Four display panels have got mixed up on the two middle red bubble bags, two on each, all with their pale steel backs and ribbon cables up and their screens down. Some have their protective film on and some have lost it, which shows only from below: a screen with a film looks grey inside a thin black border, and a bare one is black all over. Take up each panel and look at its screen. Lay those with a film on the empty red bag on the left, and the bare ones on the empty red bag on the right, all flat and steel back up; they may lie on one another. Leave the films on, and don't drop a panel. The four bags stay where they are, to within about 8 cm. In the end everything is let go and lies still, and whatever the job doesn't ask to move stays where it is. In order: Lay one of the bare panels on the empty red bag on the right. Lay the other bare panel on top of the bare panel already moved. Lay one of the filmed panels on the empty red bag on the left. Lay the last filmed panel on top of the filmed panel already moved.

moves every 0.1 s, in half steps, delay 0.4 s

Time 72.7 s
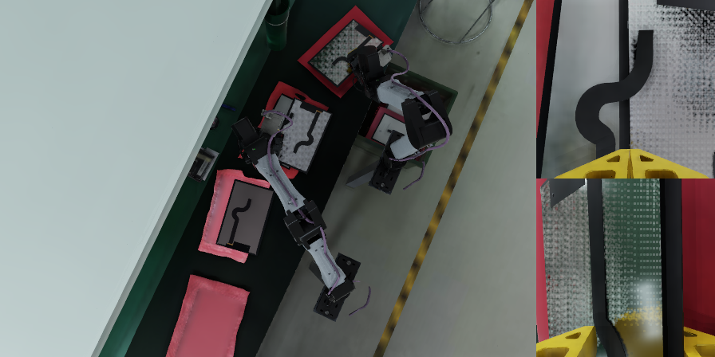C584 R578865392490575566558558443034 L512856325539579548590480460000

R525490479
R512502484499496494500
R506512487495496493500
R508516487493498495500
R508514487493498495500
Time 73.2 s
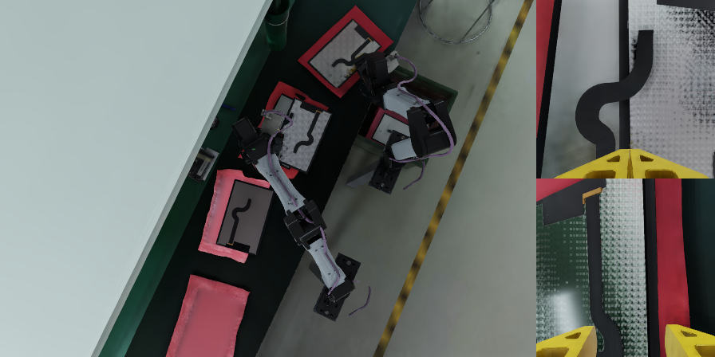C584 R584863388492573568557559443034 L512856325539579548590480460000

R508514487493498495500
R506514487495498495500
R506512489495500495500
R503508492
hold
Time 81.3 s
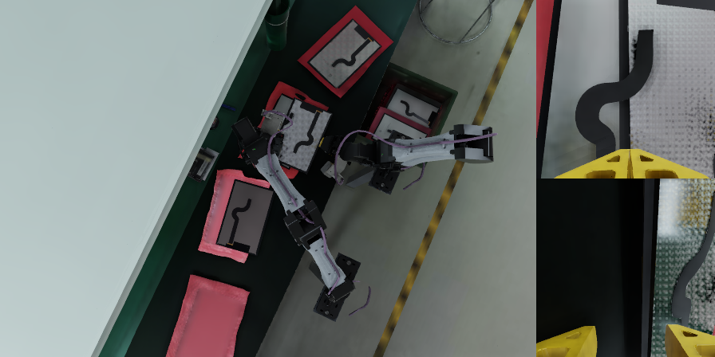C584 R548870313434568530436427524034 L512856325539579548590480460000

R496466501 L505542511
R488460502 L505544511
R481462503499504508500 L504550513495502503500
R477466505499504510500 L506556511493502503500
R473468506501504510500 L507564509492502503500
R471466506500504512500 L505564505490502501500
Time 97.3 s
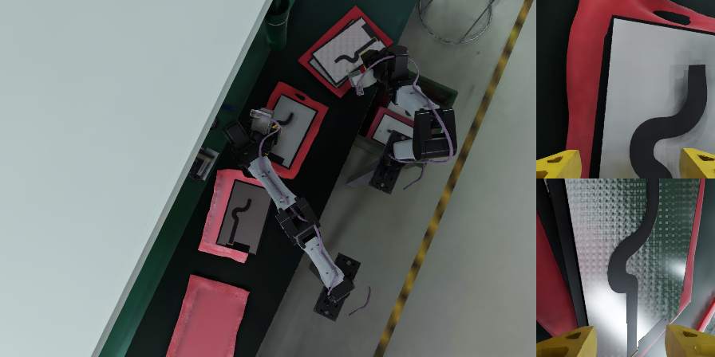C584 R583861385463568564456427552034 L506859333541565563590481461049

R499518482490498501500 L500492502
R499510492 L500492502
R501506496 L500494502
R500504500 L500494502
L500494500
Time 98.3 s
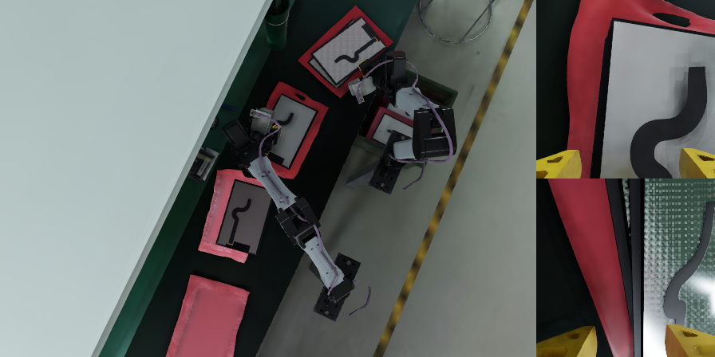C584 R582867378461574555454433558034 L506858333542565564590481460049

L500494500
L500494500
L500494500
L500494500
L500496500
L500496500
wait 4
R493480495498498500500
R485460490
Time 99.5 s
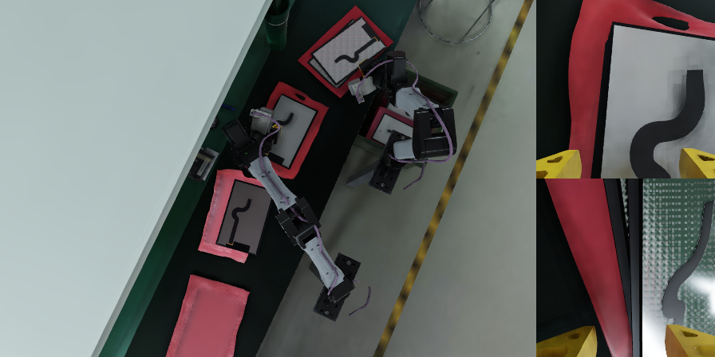C584 R582867378461574555454433558034 L506857333541565564590482460049

R460424472497486495500
R433390460497474493500
R404400438493466491500
R395434414488464488500
R392492396480466485500
R396522394478468483500
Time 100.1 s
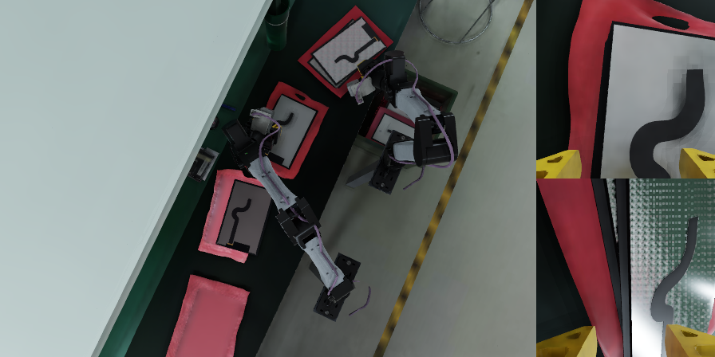C584 R578861376459574553451433556034 L506858333541565564590482460049

R402536411486472484500
R405542428492476485500
R431536458497484490500 L498510500
R450524481503490494500 L500518500496500501500
R473520504506498501500 L500526500
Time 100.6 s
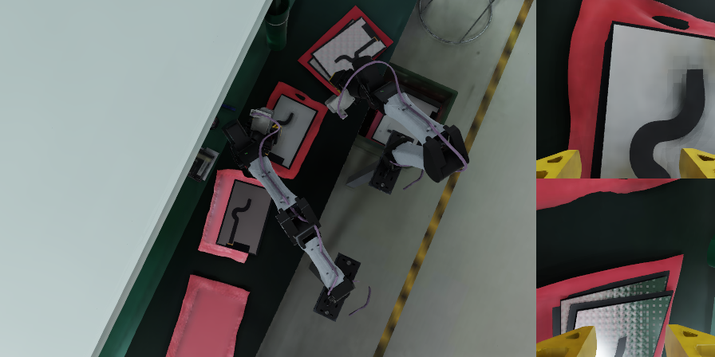C584 R554853358449579534433439542034 L506858333541565564590482460049

R484526512508502503500 L498534500493500503500
R491534509506502503500 L496540499492500503500
R497538504 L496548499492500503500
R495530503 L496552499490500503500
R493524505 L496556499489500505500
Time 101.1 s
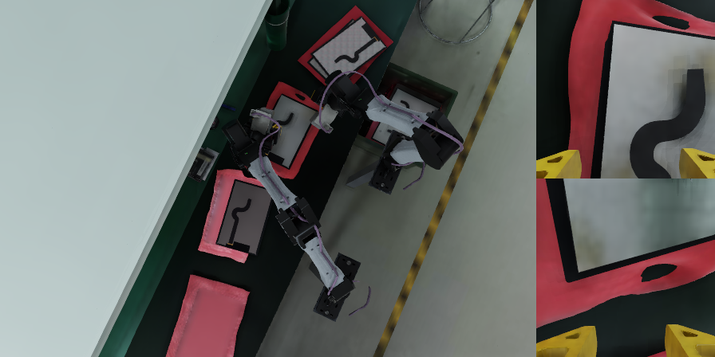C584 R543861349451584525424445536034 L506858333541565564590482460049

R493518507 L496560499489500505500
R495516505 L496562499489500505500
R495516503 L496560499490500503500
R497520504 L498556500490500503500
R498518502 L498552500492500503500
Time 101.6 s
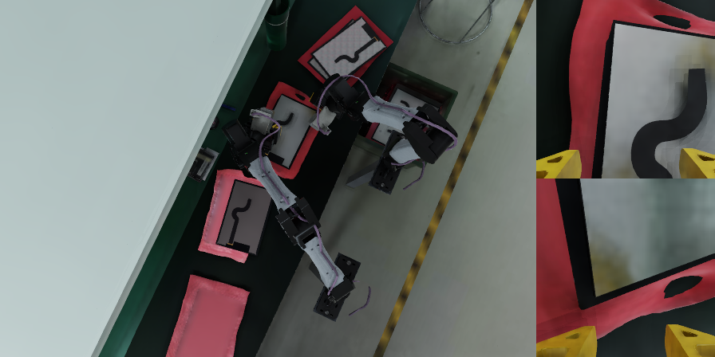C584 R543869349451584525425445536034 L505858333541565564590482461049

R498518502 L498548500492500503500
R498516502 L498548500492500503500
R498516502 L498544500492500503500
R498516502 L500528500495502503500
R498516502 L500510500
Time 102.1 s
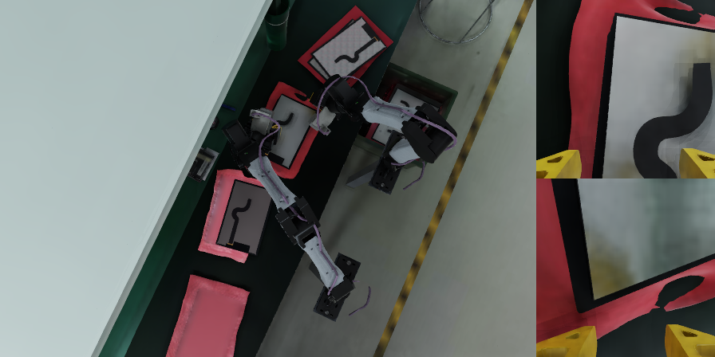C584 R542869350450583526425444536034 L505860333541566563590482461049

R498516502 L500510498
R498516502 L500510498
R498516502 L500508498
R500516502 L502508498
R500518500 L503508496
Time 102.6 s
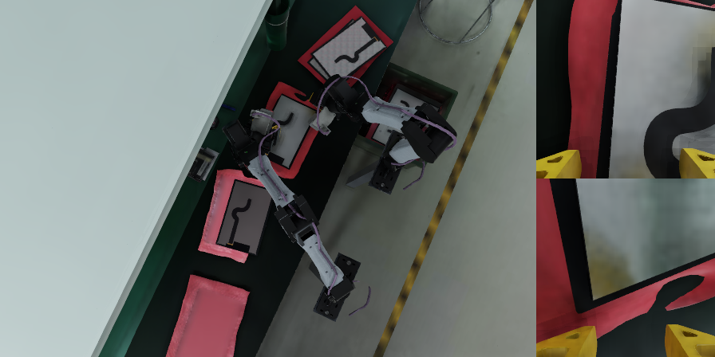C584 R542869350450583526426444536034 L505864333540568562590482461049

R500518500 L503508496
R500518498 L503508496
R502514498 L507506495
R502512498 L509506493
R502512498 L513504492
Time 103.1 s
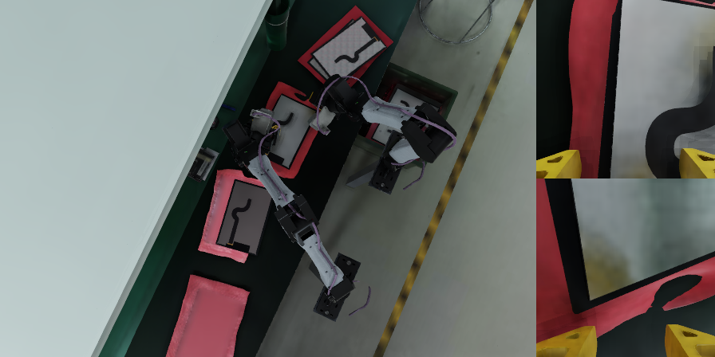C584 R542869350450582527426443536034 L505864333540568562590483461049

R502512498 L518506488
R502514498 L522506485
R502514498 L529504484494498497500
R502514498 L533504481491498495500
R502514498 L540504477489500494500
R502514498 L544504474487500494500
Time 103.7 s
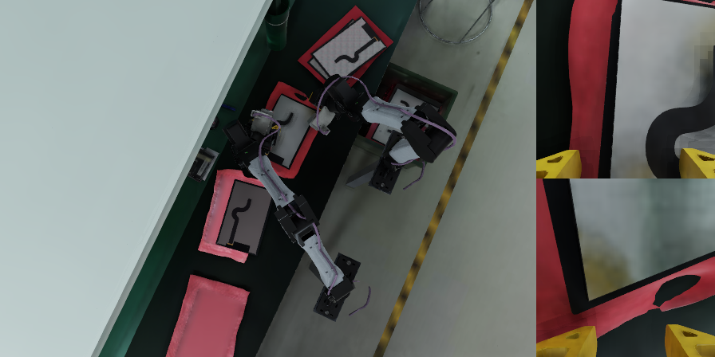C584 R542869350449582527426443536034 L505865333539567563591485460049

R502514498 L551504471485500492500
R502514498 L557504468485500490500
R502514498 L561502466484500488500
R502514498 L564502465484500486500
R503514496 L564502465482502485500
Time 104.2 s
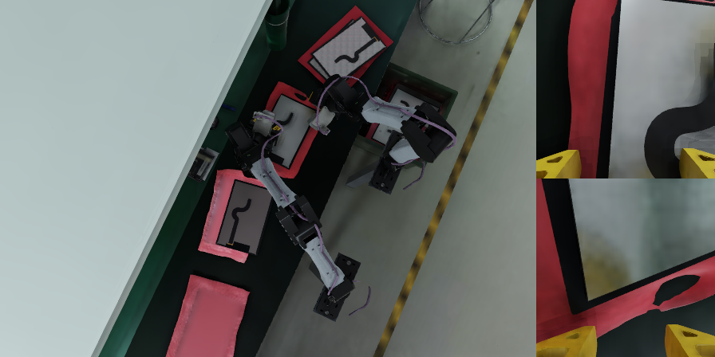C584 R542869350449582527426443535034 L505865333536567565591490460050

R503514496 L568502461482502483500
R503514496 L570502460482502481500
R505514497 L568502461481504481500
R505514497 L568500463481504481500
R505514497 L566500463481504481500
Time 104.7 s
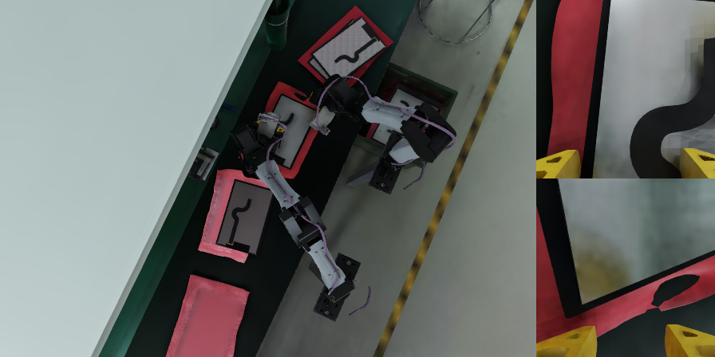C584 R542869350449582527426443535034 L508865332533568566592493461050

R505514497 L568502461481504479500
R505514497 L570502462481504479500
R505514497 L568502461483504479500
R505514497501498494500 L568500463481504479500
R505514497499498494500 L568500463481504479500
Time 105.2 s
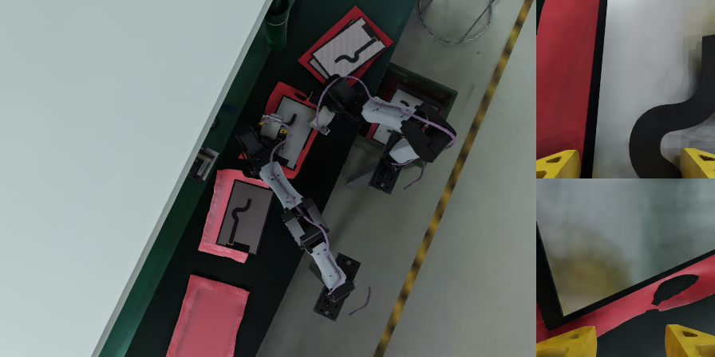C584 R542869350449582527426442535034 L510865330532569566592494462050

R505514497499498494500 L566500465481506477500
R505514497499498494500 L566500465481506477500
R505514495499498494500 L566500465481506477500
R505514495499498494500 L566500465481506477500
R505514495499498494500 L566500465481506477500
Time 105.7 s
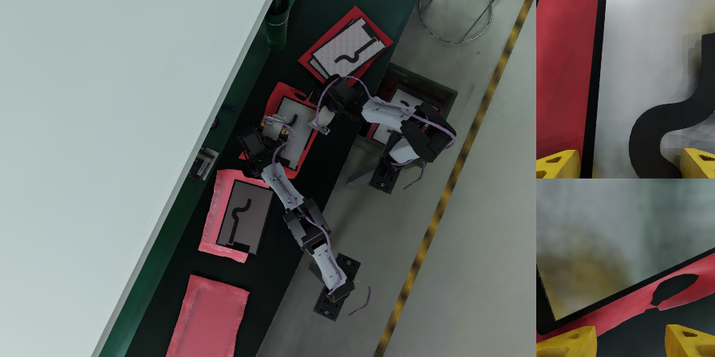C584 R542869350449582527426442535034 L511866330530569566593495463050

R505514495499498494500 L566500465481506477500
R505514495499498494500 L566500465481506477500
R505514495499498494500 L565500467481506477500
R505514495499498494500 L557498472482506473500
R505514495499498494500 L548496477482506471500
R505514495499498494500 L545494480482506469500
R505514495499498494500 L543494484484508469500
R505514495499498494500 L549494483488508472500
R505514495499498494500 L557496480492506475500
R505514495499498494500 L564496479494506475500
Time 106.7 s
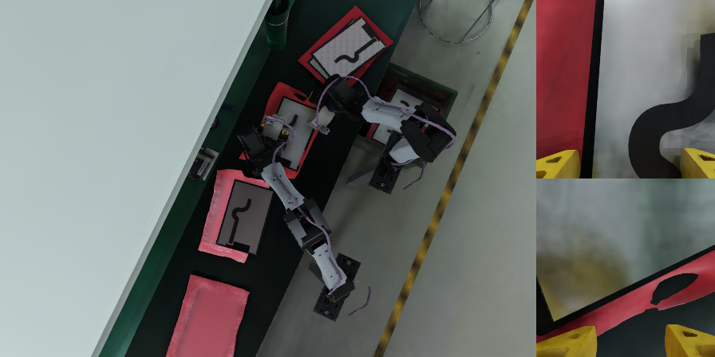C584 R541869351449582527426442535034 L511865329531570564593492464050

R505514495499498494500 L568496477494506475500
R505514495499498494500 L568496477493508477500
R505514495499498494500 L572496476491508477500
R505514495499498494500 L578496475489510476500
R505514495499498494500 L578496475490510474500
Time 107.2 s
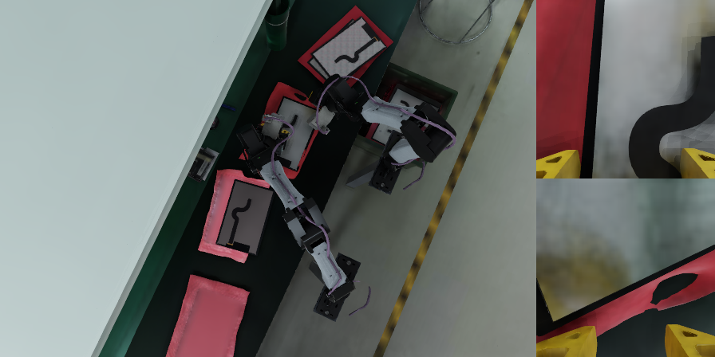C584 R541869351449582527426442535034 L511865330532571563593489464050

R505514495499498494500 L583496473488510474500
R505514495499498494500 L589496472488510474500
R505514495499498494500 L589496472488510474500
R505514495499498494500 L591496471486510474500
R505514493499498494500 L591496471484512473500
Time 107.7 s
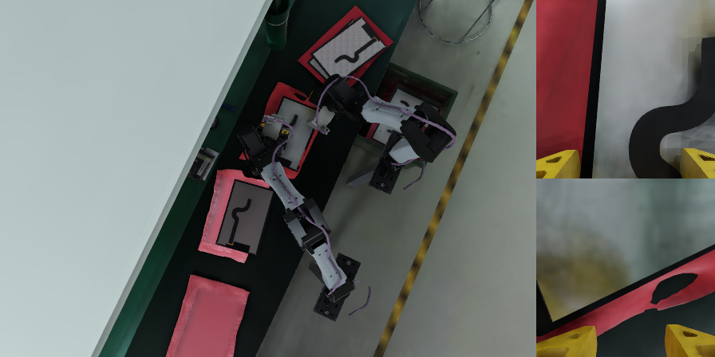C584 R541869351449581527426442535034 L511865330531570564593491465050

R505514493499498494500 L591496471484512473500
R505514493499498494500 L591496471484512473500
R505514493499498494500 L589496472484512473500
R505514493499498494500 L589496472484514473500
R505514493499498494500 L589496472484514473500
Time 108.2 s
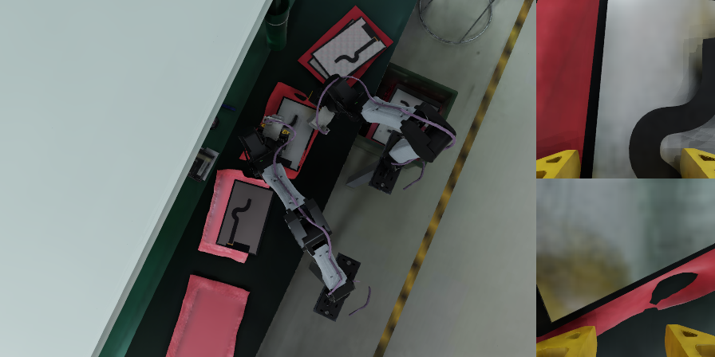C584 R541869351449581528426442535034 L512865329530569566594492466050

R505514493499498494500 L589496472484514473500
R505514493499498494500 L589496472484514473500
R505514493499498494500 L586496466484514473500
R505514493499498494500 L583494459484514473500
R505514493499498494500 L583494455486514472500
R505514493499498494500 L584494449486514472500
R505514493499498494500 L588494448484514471500
R505514493499498494500 L592494451484514471500
R505514493499498494500 L594494453484512471500
R505514493499498494500 L596494453484512471500
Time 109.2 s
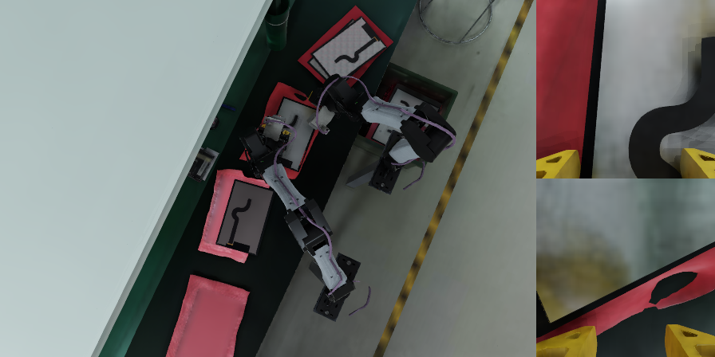C584 R541869351449581528426442535034 L512865329529569566594492466050

R505514493497498493500 L597494455484512471500
R505514491497498493500 L599494460486514472500
R505514491497498493500 L596494463486514472500
R505514491497498493500 L596494465486514472500
R505514491497498493500 L594494467486514472500
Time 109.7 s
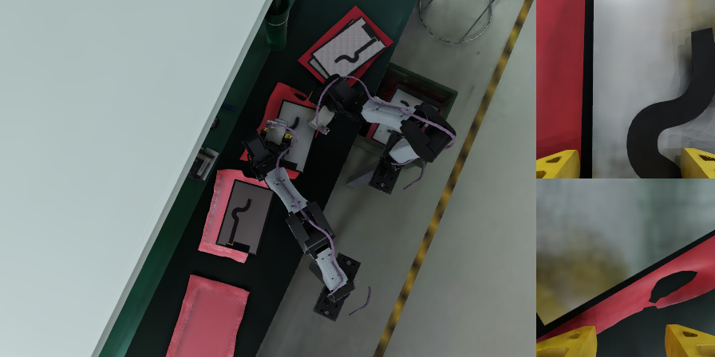C584 R541869351449581528427442535034 L514865326529570565594492466050

R505514491497498493500 L594494467484514471500
R505514491497498493500 L593494469484514471500
R505514491497498493500 L593494469484514471500
R505514491497498493500 L593494469484516471500
R505514491497498493500 L593494469486516472500
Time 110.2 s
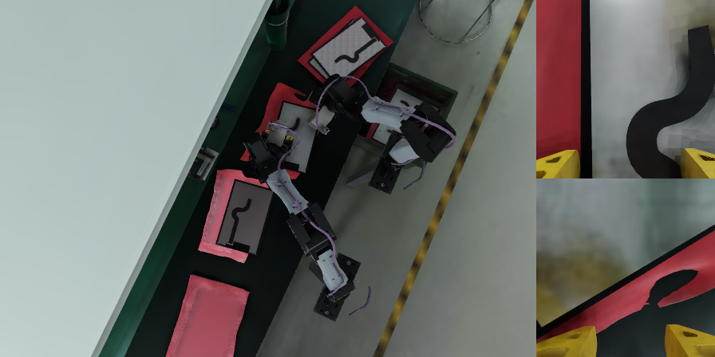C584 R541869351449581528426442535034 L515865325529570566594492467051

R505514491497498493500 L591494469486516472500
R505514491497498493500 L593494469486516472500
R505514491497498493500 L596494465486516472500
R505514491497498493500 L599494460486516472500
R505514491497498493500 L602494452486516472500
R505514491497498493500 L604494448486516472500
R505514491497498493500 L605494446486516472500
R505514491497498493500 L602494450486516472500
R505514491497498493500 L600494454486516472500
R506514489497498493500 L599492456486516472500
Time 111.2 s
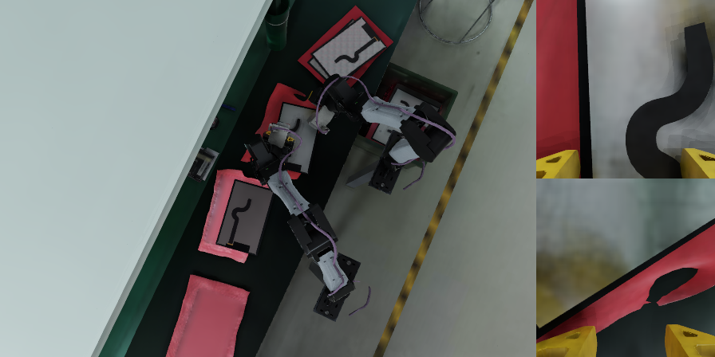C584 R541869351449581528427442535034 L516865323528570566594492467051

R506514489497498493500 L598494453486516472500
R506514489497498493500 L597494455486516472500
R506514489497498495500 L593494459488516472500
R506514489497498495500 L585492460488514474500
R506514489497498495500 L574492462488512474500
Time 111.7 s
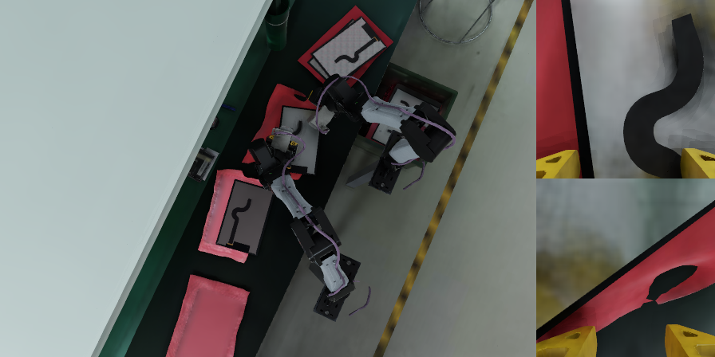C584 R541869351449581529427442535034 L518865320529570565594492467051

R506514489497498495500 L570494464488512474500
R506514489497498495500 L566494465488510474500
R506514489497498495500 L566494465488510474500
R506514489495498495500 L566494465490510474500
R506514489495498495500 L565492467489510476500
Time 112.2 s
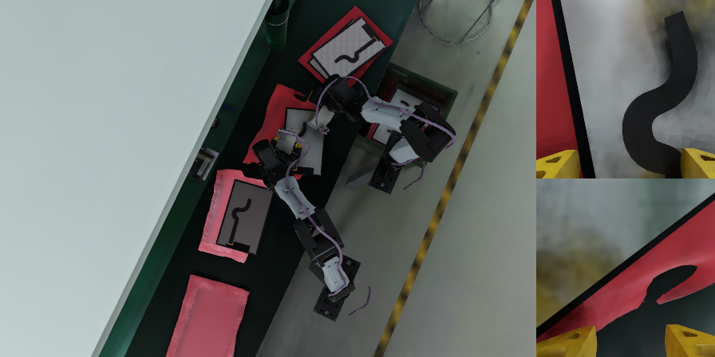C584 R541869351449581529426442535034 L522865318531570564593490465051

R506514489495498495500 L565494467489510476500
R506514489495498495500 L565494467487510476500
R506514489495498495500 L563492467487510476500
R506514489495498495500 L537490481492506485500
R506514489495498493500 L511488494497502493500
R508506489495498493500 L500474498497504493500
R507500491495498495500 L492462501497504492500
R509484493495498493500 L492458499491498493460
R511470495495498493500 L494454497488494496460
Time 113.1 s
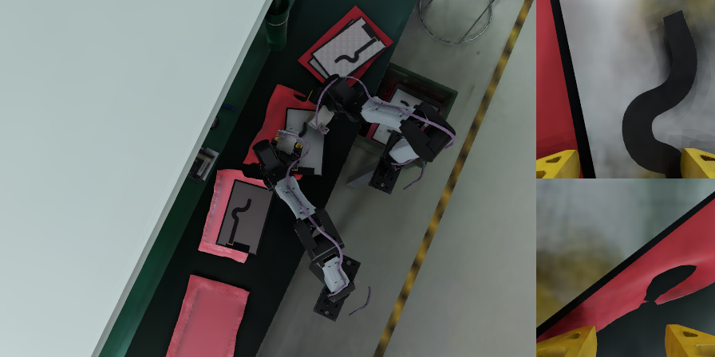C584 R541869351449581529427442535034 L523865318531570564593490465051

R522452477498490500500 L495452491482490497468
R530434460503482507500 L488452486476484499488
R523442467505482507500 L489456490482486499500
R528464445503478507500 L488462488484486500500
R533488426500476502500 L488468484482484499500
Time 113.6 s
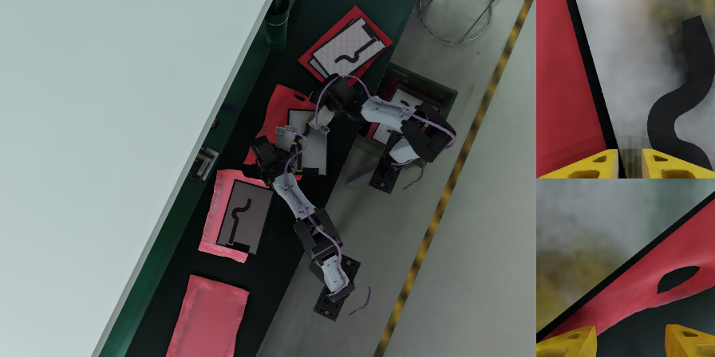C584 R542868350451583527425445536034 L522863318532574559593486467007

R539492415499474504500 L484468486484484500500
R531486412501472506500 L481466489484484502500
R525488409501470508500 L482472487484484502500
R525496409501470506500 L484476488484484502500
R524500415499474506500 L488478488486486500500
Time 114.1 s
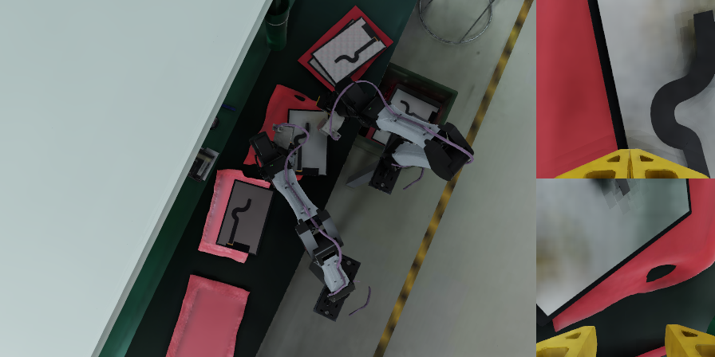C584 R547859343444579525426439527034 L520860317528582551595482476000

R521502426499478506500 L491478491492490499500
R519504438497480504500 L495476495496492499500
R517506450498484502500 L494476497498494500500
R514504460498488502500 L494474501500494500500
R511506465498490500500 L493472503
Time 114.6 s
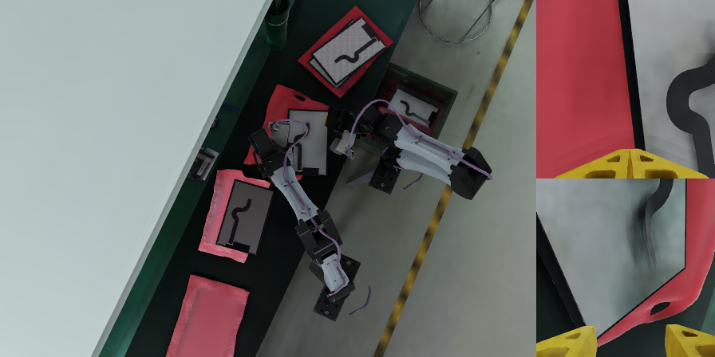C584 R552856327435574518427433513034 L517859315523587543597482485000

R510504469498492502500 L495472503
R510502475498494502500 L495472503
R509502477 L495472505
R509502477498496502500 L495472505
R509502481 L495472505
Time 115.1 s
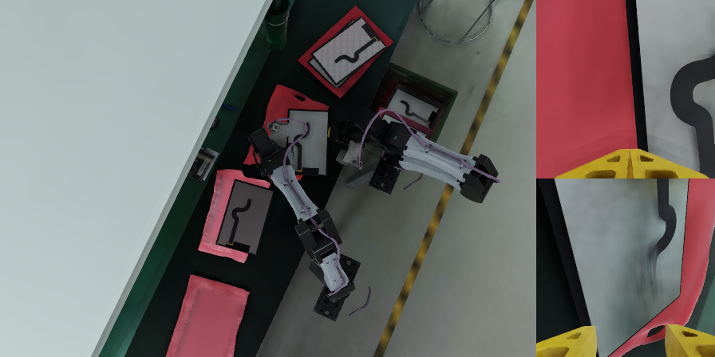C584 R554856319432572512428431506034 L516860314523589540597481487000

R508502489 L497476504
R507502495 L498478502
R504502499 L498480502
R504500501 L498480502
R504500501 L500480502
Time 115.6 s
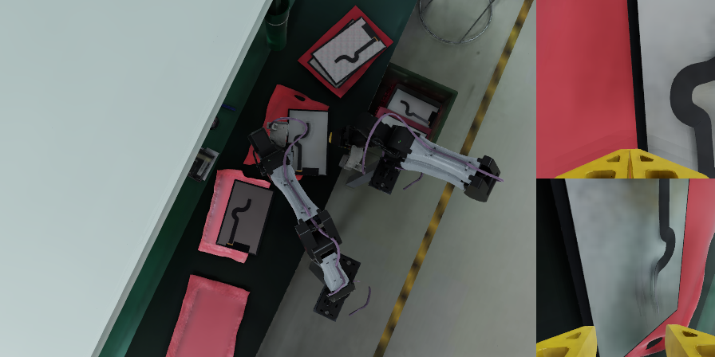C584 R555856315430571509429430504034 L516859315523589541597480488000

L499482504
L500484502
L502492502
hold
hold
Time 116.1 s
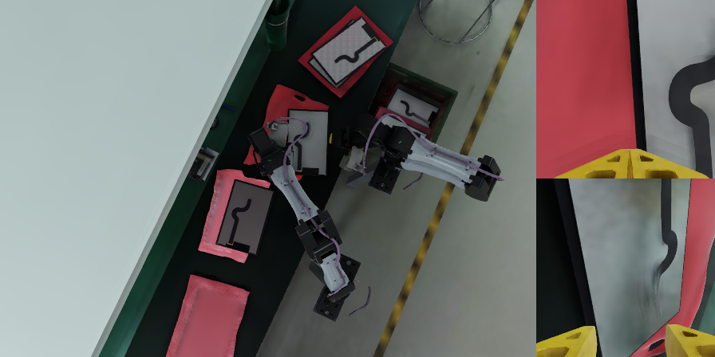C584 R555857314430571509429430505034 L516858315522588541597481489000

hold
hold
hold
hold
hold
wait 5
